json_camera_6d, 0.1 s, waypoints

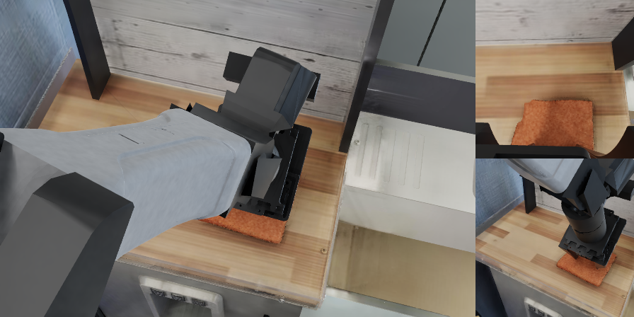R 15 47 662, 14 2 99, 96 26 -14, 50. Camera 610, 0 -52 -85
{"arm": {"position": [0.015, 0.047, 0.662], "rotation": [0.260, -0.965, -0.020, 0.956, 0.261, -0.136], "gripper": 0.050}}

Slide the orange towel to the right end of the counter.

{"arm": {"position": [0.037, 0.057, 0.666], "rotation": [0.237, -0.971, 0.020, 0.965, 0.233, -0.121], "gripper": 0.050}}
